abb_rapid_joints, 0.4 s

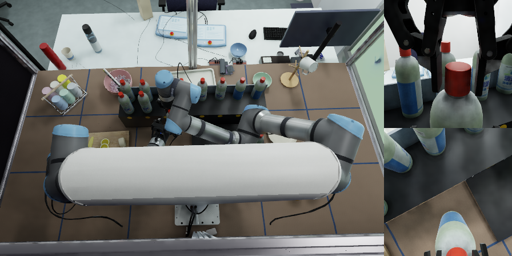R joints 32 -10 88 -127 110 96, 413 123 381, 0 0 -100, -49 -87 0, 39. L joints -7 -104 -122 -134 -34 -42, 403 129 319, 88 -33 -34, -35 -94 1, 87. Camera -149 16 1496, 39 0 -92, -3 -100 -1
T_ROB_R: MoveAbsJ [31.6,-10.2,87.6,-127.3,110.2,95.5], vmax, fine, tool0;
T_ROB_R: g_MoveTo 38.7;
T_ROB_L: MoveAbsJ [-6.8,-103.9,-122.5,-134.0,-33.7,-41.8], vmax, fine, tool0;
T_ROB_L: g_MoveTo 87.5;

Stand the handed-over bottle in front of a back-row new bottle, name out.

T_ROB_R: MoveAbsJ [31.7,-9.9,87.3,-127.1,110.2,95.5], vmax, fine, tool0;
T_ROB_R: g_MoveTo 0.0;
T_ROB_L: MoveAbsJ [-9.1,-105.6,-120.2,-134.6,-36.0,-41.7], vmax, fine, tool0;
T_ROB_L: g_MoveTo 87.8;
